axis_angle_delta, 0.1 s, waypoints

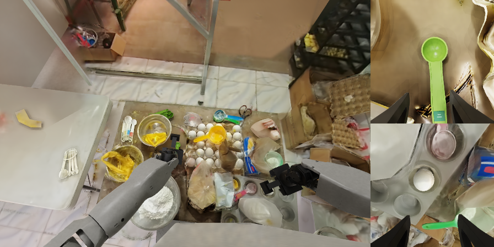R 271 -319 154, -1 -2 -100, 94 34 -2, 53. L 431 123 30, 39 -6 -92, -17 -98 -1, 46. Base. Head 0 64. Camera 161 62 952, 43 0 -90, 0 -100 0

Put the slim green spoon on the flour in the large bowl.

right position: 0.0 0.0 0.0; gripper: 5.4
left position: 0.3 -0.4 -1.1; rotation: -0.59 0.07 -0.80 1.0
base: 0.0 0.0 0.0
